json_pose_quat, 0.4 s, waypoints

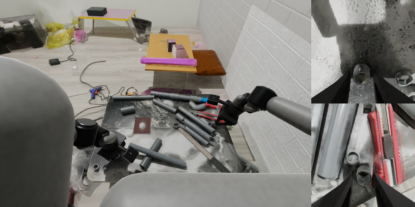R 484 -215 38, 15 28 -95, 88 -48 0, 30. L 332 232 19, 0 0 -100, -88 47 0, 30. Base. Camera 63 58 611, 68 2 -73, 1 -100 -2
{"right": {"position": [0.484, -0.215, 0.038], "rotation": [0.084, -0.849, -0.503, -0.137], "gripper": 0.030}, "left": {"position": [0.332, 0.232, 0.019], "rotation": [0.001, 0.513, -0.858, 0.000], "gripper": 0.030}, "base": [0.000, 0.000, 0.000]}

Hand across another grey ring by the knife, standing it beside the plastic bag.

{"right": {"position": [0.485, -0.215, 0.031]}, "left": {"position": [0.339, 0.229, 0.071], "rotation": [-0.006, 0.511, -0.859, 0.012], "gripper": 0.031}}
